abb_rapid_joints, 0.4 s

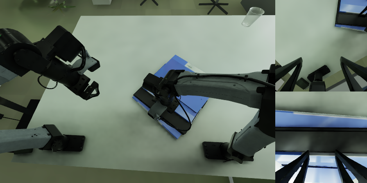R joints 58 109 74 -57 8 -85, 197 -108 42, 10 -12 -99, 61 79 -3, 65. L joints -38 73 76 -78 0 -5, 194 223 217, 21 -15 -97, -54 -84 2, 98. Camera -31 5 618, 47 4 -88, 5 -100 -2
T_ROB_R: MoveAbsJ [57.6,109.0,73.7,-57.2,8.2,-84.7], vmax, fine, tool0;
T_ROB_R: g_MoveTo 64.9;
T_ROB_L: MoveAbsJ [-38.2,72.8,75.8,-78.2,-0.4,-5.2], vmax, fine, tool0;
T_ROB_L: g_MoveTo 98.2;

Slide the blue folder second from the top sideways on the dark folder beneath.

T_ROB_R: MoveAbsJ [59.1,108.9,77.0,-60.8,8.3,-83.0], vmax, fine, tool0;
T_ROB_R: g_MoveTo 63.8;
